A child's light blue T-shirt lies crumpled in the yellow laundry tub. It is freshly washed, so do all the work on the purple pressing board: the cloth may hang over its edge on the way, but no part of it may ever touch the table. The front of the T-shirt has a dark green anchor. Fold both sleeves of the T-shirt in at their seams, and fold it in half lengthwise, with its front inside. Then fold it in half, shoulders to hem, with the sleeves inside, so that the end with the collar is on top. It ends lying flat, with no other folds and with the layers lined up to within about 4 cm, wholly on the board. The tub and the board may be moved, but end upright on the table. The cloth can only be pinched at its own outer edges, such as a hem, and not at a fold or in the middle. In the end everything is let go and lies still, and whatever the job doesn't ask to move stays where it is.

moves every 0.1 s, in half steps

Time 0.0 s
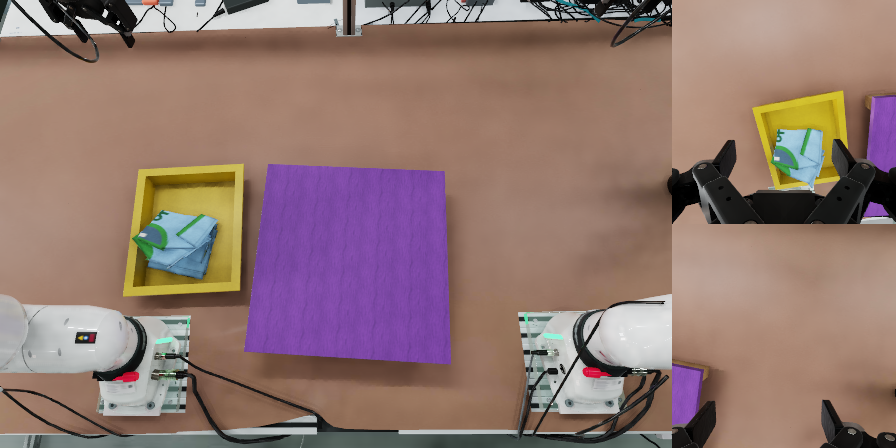C571 R625646395494600499599506511089e636594281 L389654394498600495599501484089e377594280

R472508489502494502500 L504510490500510500494
R446516481506488504500 L506520478500520500494
R421524470508482506500 L511530468500530498494
R427518467508484506500 L509526468502526498500
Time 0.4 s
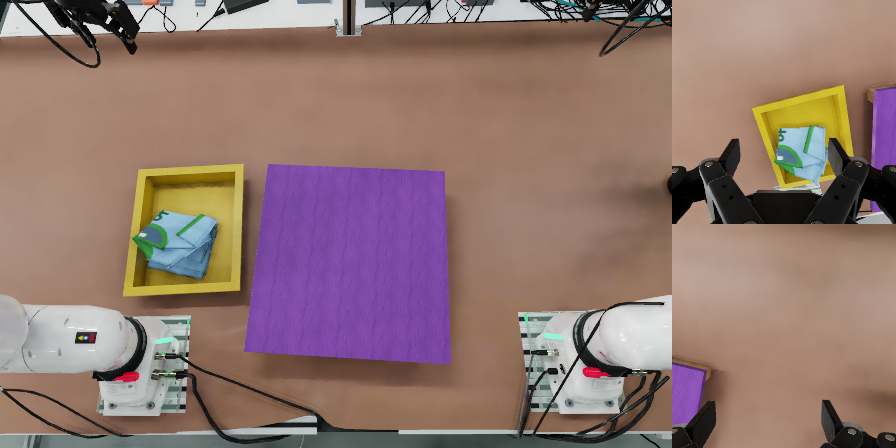C571 R618649395494600499599506516089e636594279 L390657393497600493597501476083e377594279

R423516457508484508500 L509524462504528498493
R423514455510484510500 L511522456506532498494
R415516452510482510500 L513524450506536498494
R431512457508484510500 L511518456506528498500
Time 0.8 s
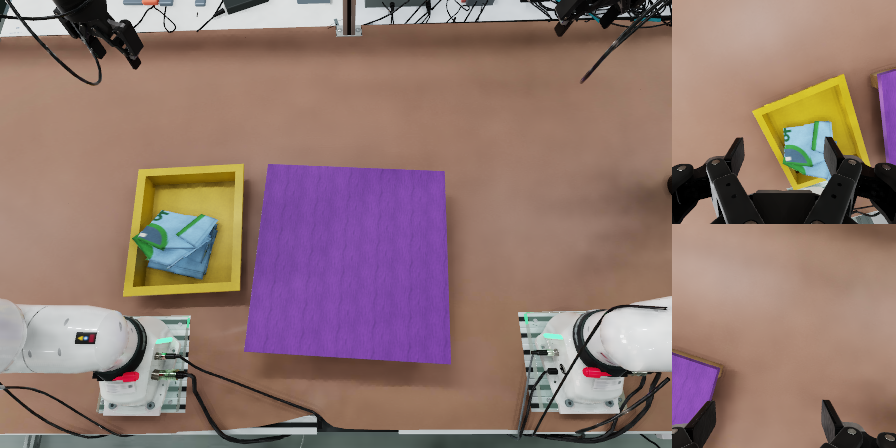C571 R607652391492600502597507524089e635592274 L391661389497600494593500463076e378593275

R427514455508484510500 L511520454506528498493
R425516457510482510500 L511522454506532496493
R415520454512480510500 L513526452504536496494
R431516459510484510500 L511522458504528496500
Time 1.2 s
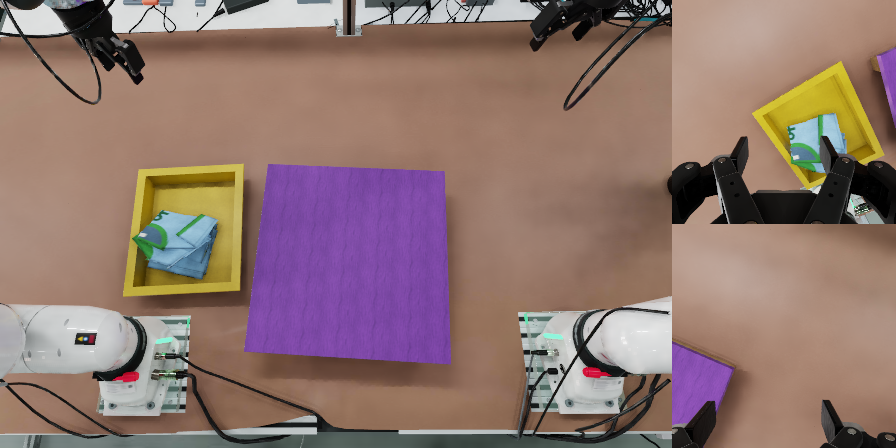C571 R596655387489599505594509532089e635592270 L392665384496600494587500450069e378592270

R429516457508484510500 L513522456504528496494
R427514457508482510500 L515522456506530496494
R417516454510480510500 L517526452506536494494
R433512461510484510500 L515520458506528494500
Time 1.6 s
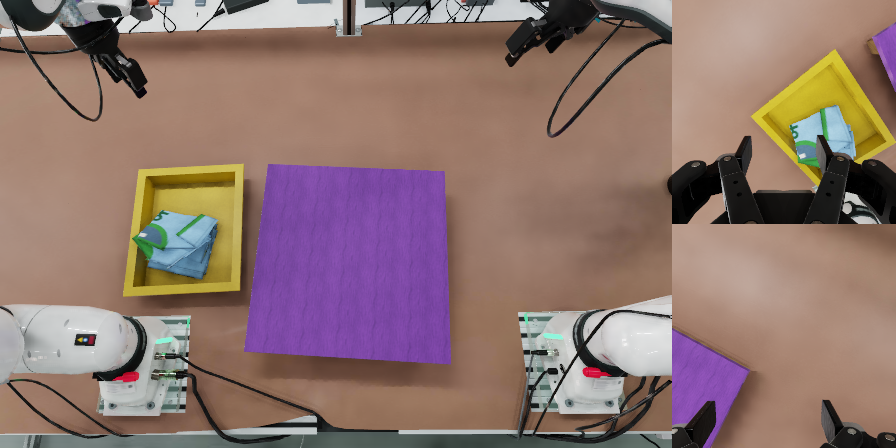C571 R585659383486599507591510540089e635591266 L393669380496600495579500439063e378592265

R429514459510484510500 L513520456506530494493
R427514457510482510500 L513522456504530494493
R419516454510480510500 L515526452504534494494
R435512459508484510500 L513520460504528494500
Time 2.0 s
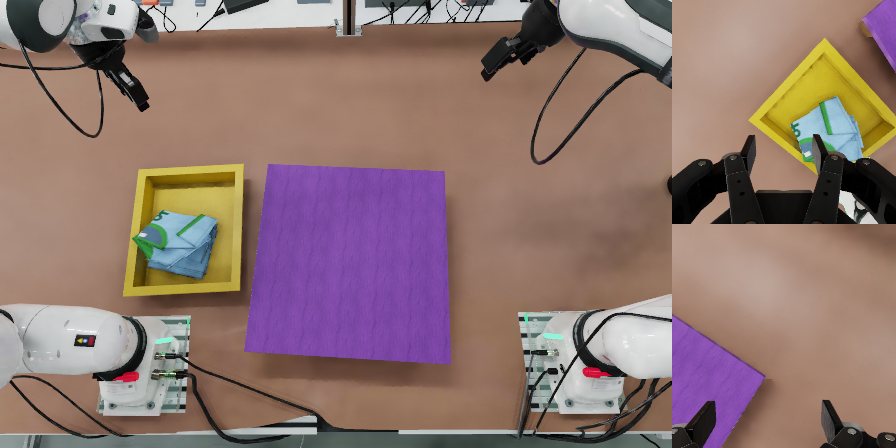C571 R574662378482598509587511548089e634591263 L394673375496600495570499428057e377592261

R433512459508484510500 L515520458506528494494
R429512459508484510500 L515522458506532494494
R419514456510482510500 L515524454506534494494
R433510461508484508500 L513520458504528494500
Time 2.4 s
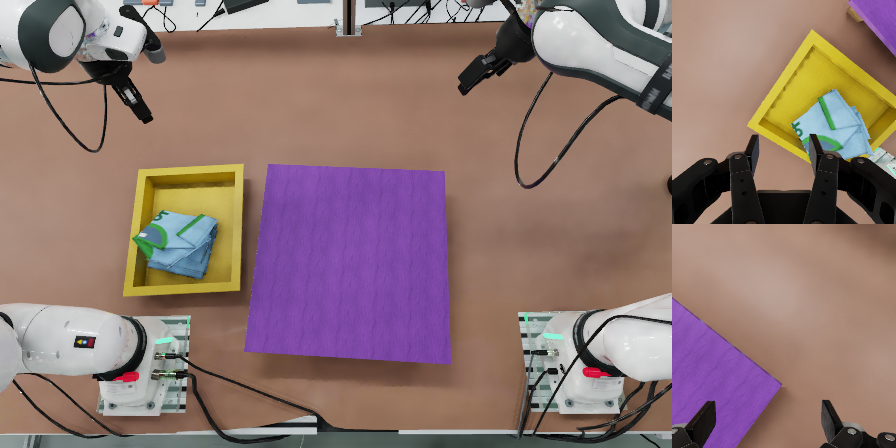C571 R563666374479597511583512555089e634591262 L396677371496600496559499419050e377592257

R431512461508484510500 L511520458504528492494
R429512461508482510500 L511522458504530492494
R421514458510480512500 L513526456502534492495
R437510463508484510500 L513520462502528492500
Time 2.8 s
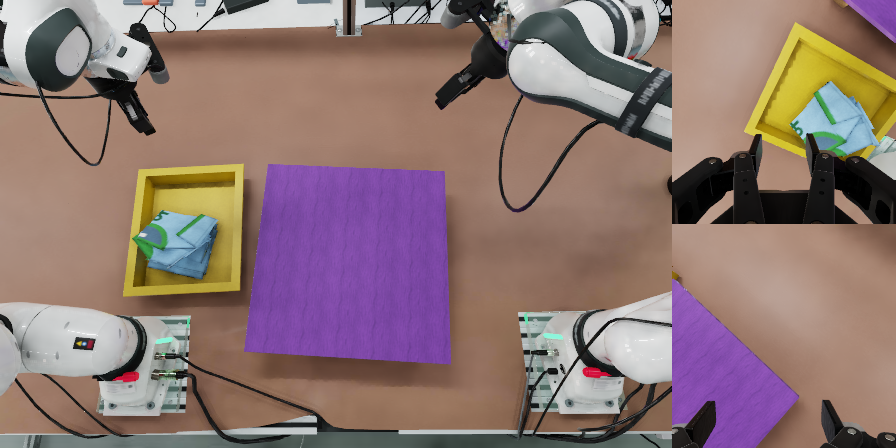C571 R552669370475596513578512562089e633591262 L397682367497600496547498412045e376592254

R433512463508484508500 L513520462502528492495
R429514463508484508500 L513522462500530492495
R417516460508480510500 L515526458500534492495
R431514467506484510500 L513520464500528492500
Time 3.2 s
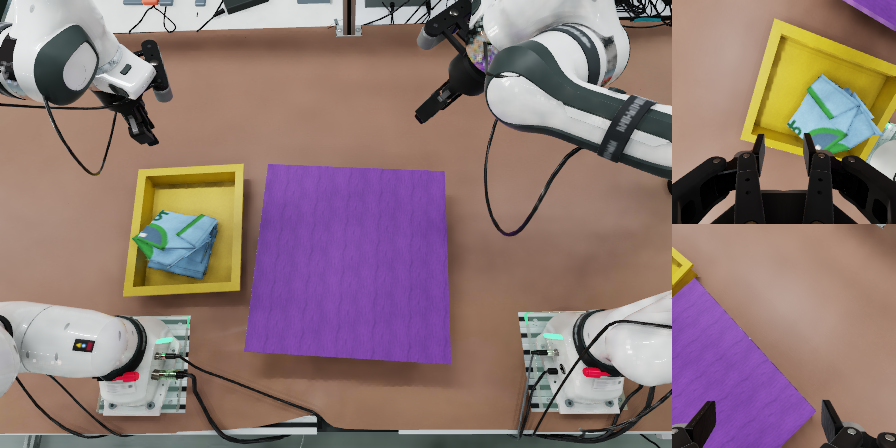C571 R542671365472595515572511568089e632591261 L398686363497600494534495406040e376592252

R427518469506484510500 L513522464500528492500
R423520473506482510500 L513524464498530490500
R411524470506480510500 L515528462496532490500
R424520475504484508500 L513520468498526490500
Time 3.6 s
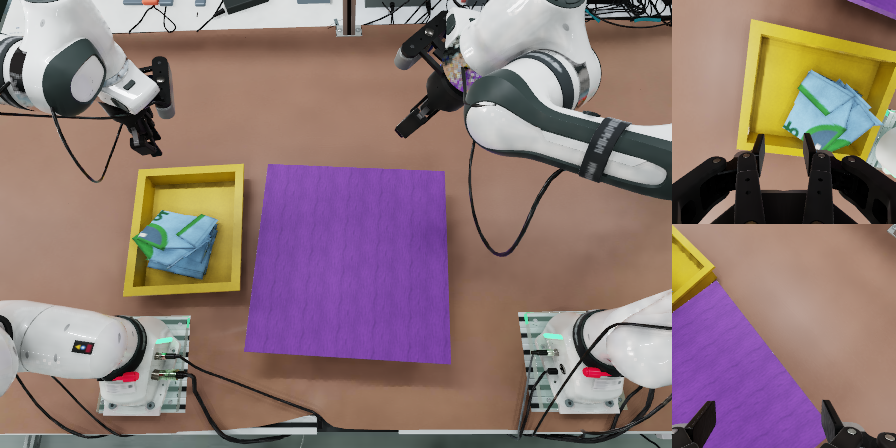C571 R531674361468593516566511574089e631591262 L399690359498600490521491403040e375592251

R422520475504484508500 L513522468496526492495
R418520474506482510500 L513524470494528492495
R411520470506480510500 L515528468492532492495
R424516475504484510500 L513524472492526492500
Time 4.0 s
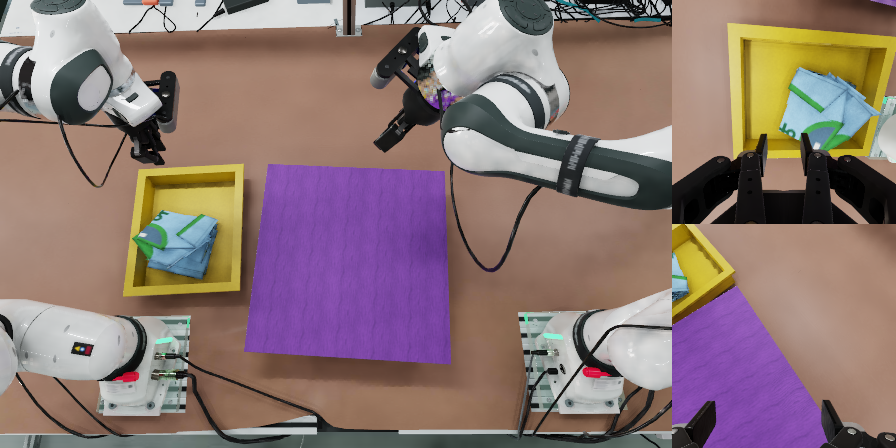C571 R521678357464592516560510580089e628592265 L400694355497599487508487401035e375592252

R423518473504484508500 L514528474490526492500
R419518472506482510500 L514532476488528492500
R407520470506480510500 L514536474484530492500
R422516477504482508500 L512532478486524492500
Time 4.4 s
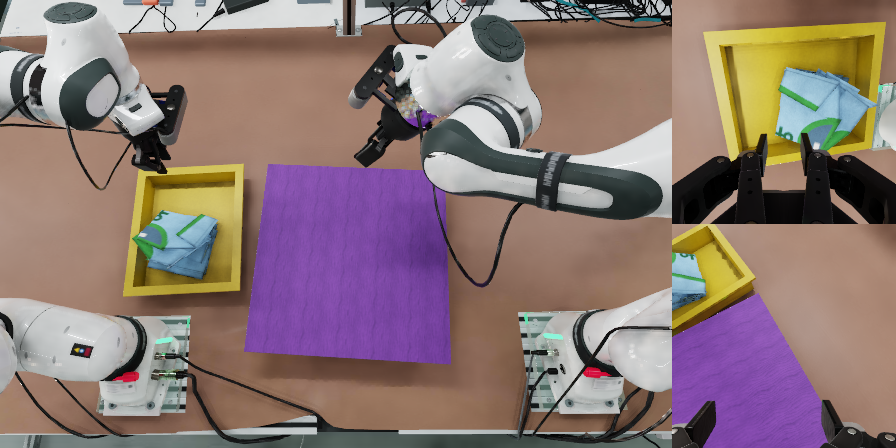C571 R510681352460590516553509584089e625592268 L401698352497598482495482402035e375592253

R418516476504482508500 L512532478484524494500
R414514480506482508500 L512532478482524494500
R402514478508480508500 L512534474478528494500
R418512482506484506500 L512526478482522494500
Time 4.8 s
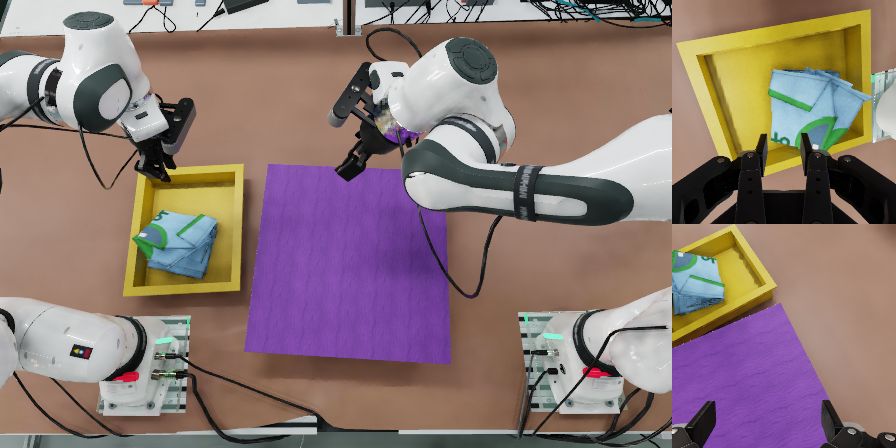C571 R500684347455588514546509589089e622594272 L401704349495597476484475404035e375592258

R416514482508482506500 L512526480480524494500
R412516484510482506500 L514526482480524494500
R404518480510480506500 L514526482476528494500
R418514482508482506500 L514520488480522496500
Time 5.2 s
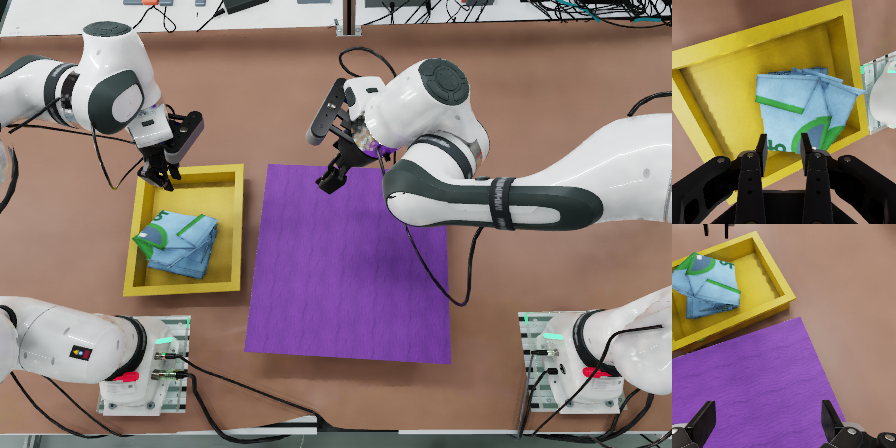C571 R489688343452587514538507592089e617595276 L402709345493595468473468409035e377592263

R414516482508482506500 L514520490480522496500
R410514484508482506500 L514522490478524496500
R402516480510480506500 L512526486476528496500
R416512484508484506500 L510520490480522496500
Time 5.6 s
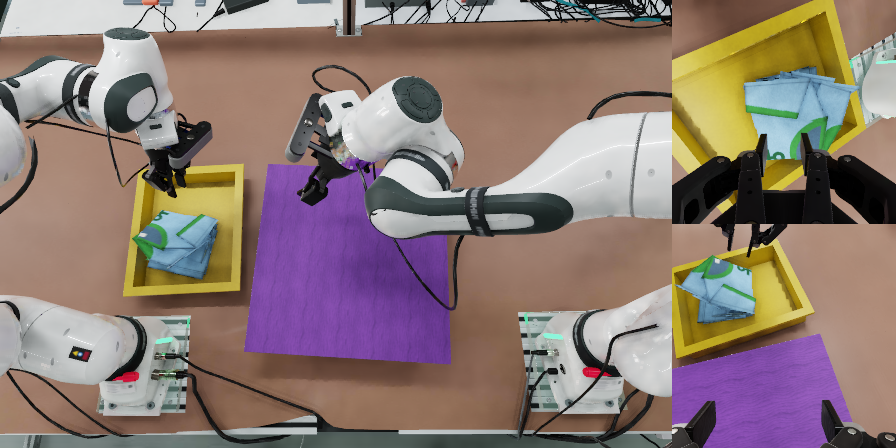C571 R478691339449585512530504595089e612598281 L403714343490592461463460416035e378592269

R414514482508484506500 L510520492482522498500
R418514484506486506500 L508518492482522498500
R420510484506486506500 L508516492482522498500
R426508487506488506500 L506514492484522500500
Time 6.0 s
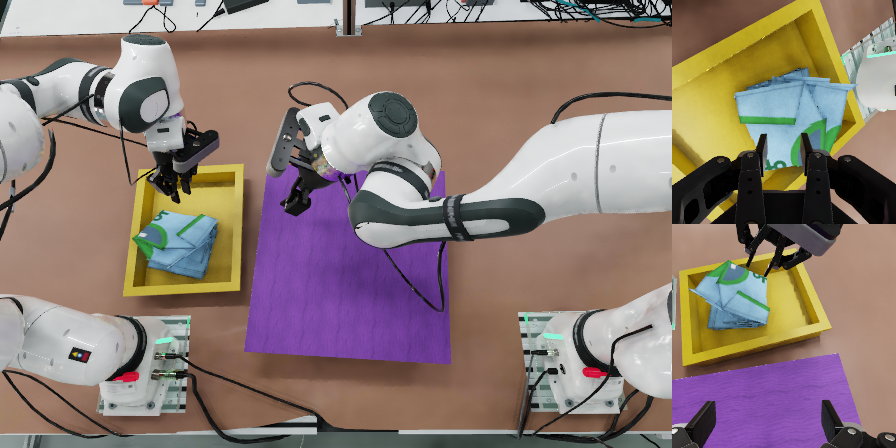C571 R469694336446584511522502597089e606602285 L404718341488589455456455423035e380593274

R434506491506490506500 L504512496486520500500
R448502495504492506500 L502506498490516500500
R464498501504496504500 L500506498488518500500
R476494506 L500506496488518502500
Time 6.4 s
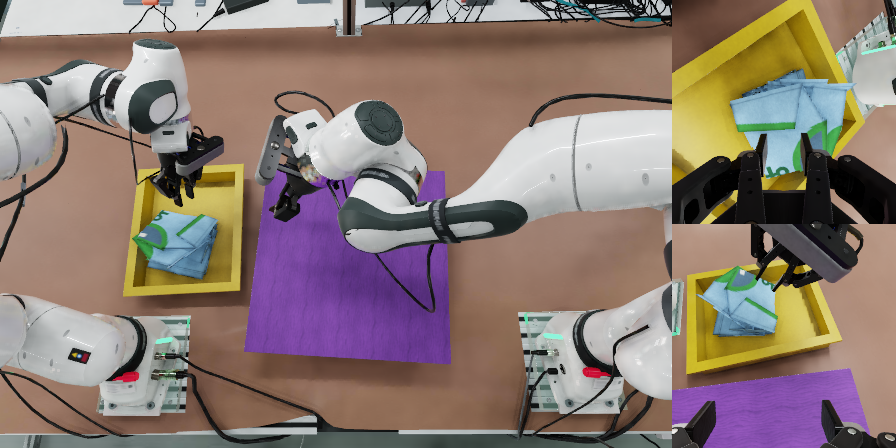C571 R463696334445583510519501598089e603604288 L405720340486587452451452428035e382594278

R482492506 L500508496488520502500
R484490506 L500510498488520502500
R486492504 L500512498488520502500
R488494504 L500512498486520502500
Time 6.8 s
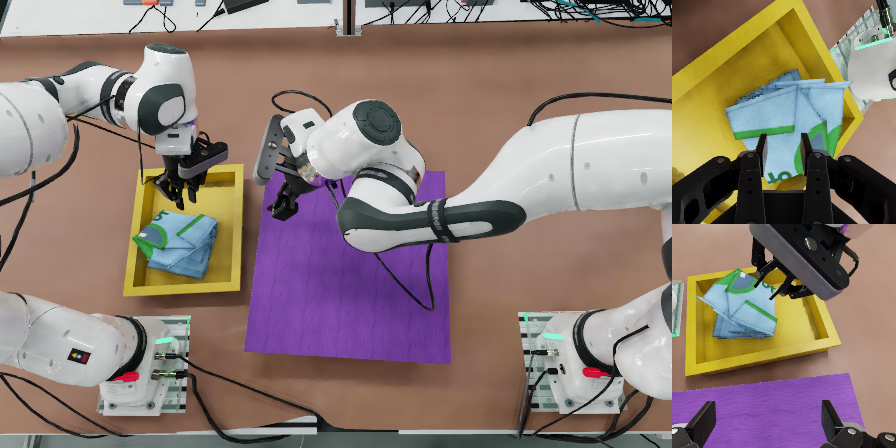C571 R462695335444582510518500598089e603604288 L405723338483584449446449433035e383595281

R490498504 L498508500488518502500
R494500504 L498502502492514502500
L498496504494510502500
L496492506496508502500
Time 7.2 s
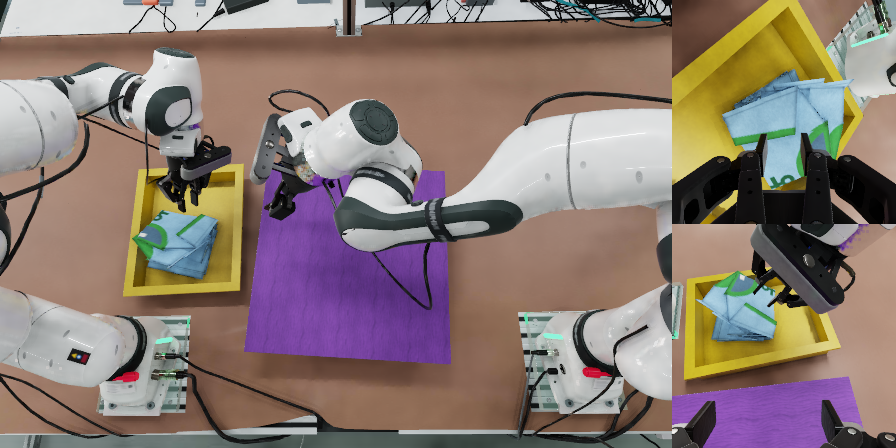C571 R461695335444582511518500598089e602605288 L405725338481583447443447437035e384596284

L496490506496508502500
L496490506498508502500
L498492504498506502500
L500496502
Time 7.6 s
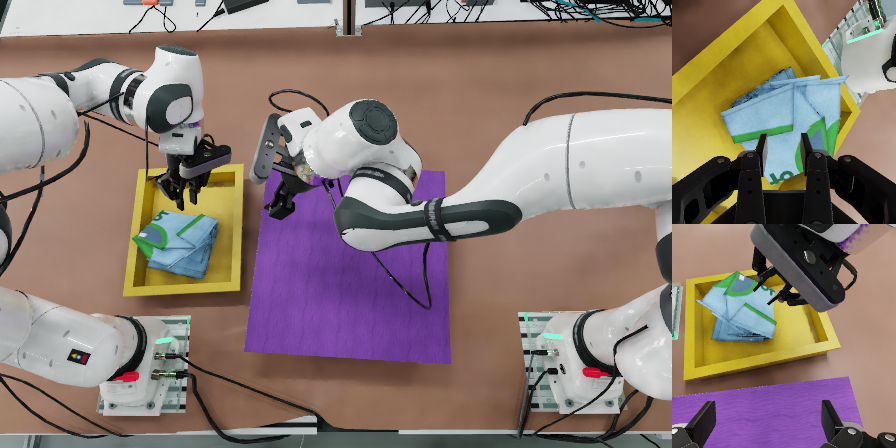C571 R461695335444582511519500598089e602605289 L405723338479582447442446439035e384596284

hold
hold
hold
hold
